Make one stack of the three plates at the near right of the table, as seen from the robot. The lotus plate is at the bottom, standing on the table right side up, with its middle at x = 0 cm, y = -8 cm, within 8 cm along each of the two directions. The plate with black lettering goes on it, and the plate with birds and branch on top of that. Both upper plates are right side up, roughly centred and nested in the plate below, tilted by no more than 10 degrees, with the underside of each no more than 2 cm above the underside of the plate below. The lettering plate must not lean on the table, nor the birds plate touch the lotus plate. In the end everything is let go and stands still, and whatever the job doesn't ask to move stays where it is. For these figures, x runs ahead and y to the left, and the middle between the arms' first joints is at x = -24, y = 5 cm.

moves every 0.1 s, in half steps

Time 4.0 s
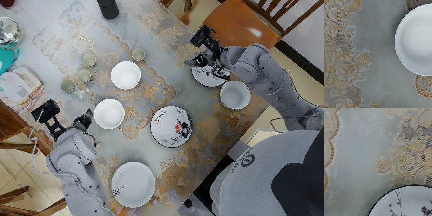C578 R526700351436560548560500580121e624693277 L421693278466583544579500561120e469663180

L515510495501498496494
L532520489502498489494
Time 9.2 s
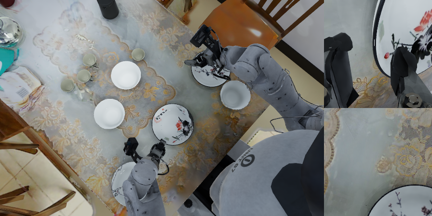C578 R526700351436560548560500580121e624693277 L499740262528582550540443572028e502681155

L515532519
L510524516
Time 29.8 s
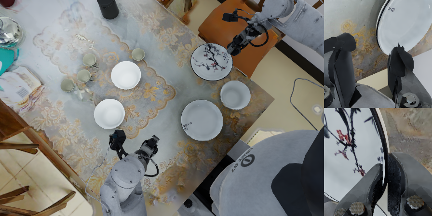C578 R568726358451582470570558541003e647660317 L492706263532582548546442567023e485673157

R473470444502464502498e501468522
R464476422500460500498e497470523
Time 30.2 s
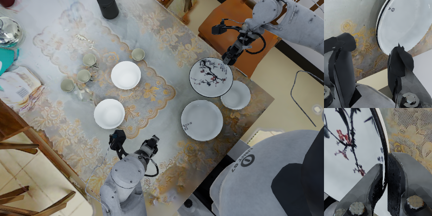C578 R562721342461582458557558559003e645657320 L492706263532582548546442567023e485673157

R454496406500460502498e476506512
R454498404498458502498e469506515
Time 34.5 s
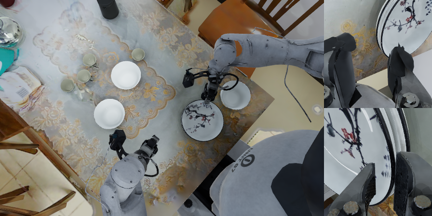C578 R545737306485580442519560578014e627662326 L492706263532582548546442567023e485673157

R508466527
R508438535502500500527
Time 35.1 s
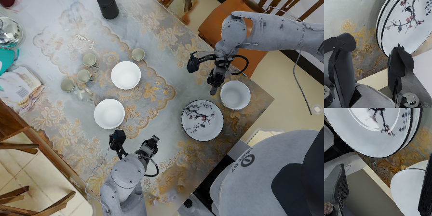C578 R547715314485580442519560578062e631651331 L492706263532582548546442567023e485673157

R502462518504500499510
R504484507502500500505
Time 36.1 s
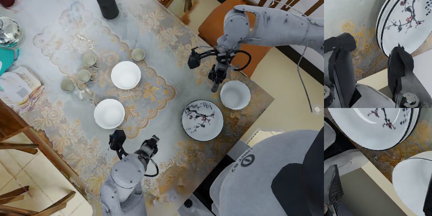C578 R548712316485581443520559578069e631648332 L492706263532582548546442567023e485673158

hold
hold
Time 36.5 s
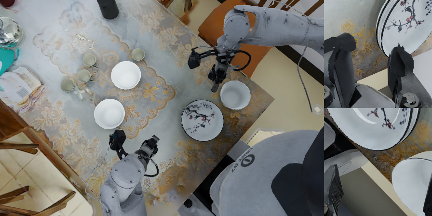C578 R548712316485581443520559578069e631648332 L492706263532582548546442567023e485673158

done
